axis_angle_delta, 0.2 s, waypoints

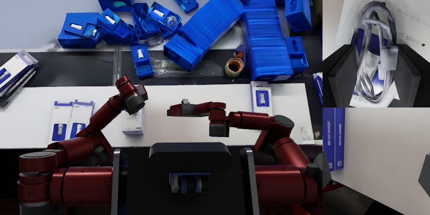R 317 -13 118, 16 47 -87, 9 -88 -46, 78. L 352 192 115, 0 0 -100, -41 91 0, 30. Camera -16 48 1285, 29 1 -96, -1 -100 -1

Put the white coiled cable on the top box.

right position: 0.0 0.0 0.0; rotation: -0.52 -0.61 0.60 0.1; gripper: 7.8
left position: -0.1 0.0 -0.7; rotation: 0.88 0.44 0.20 0.2; gripper: 2.7
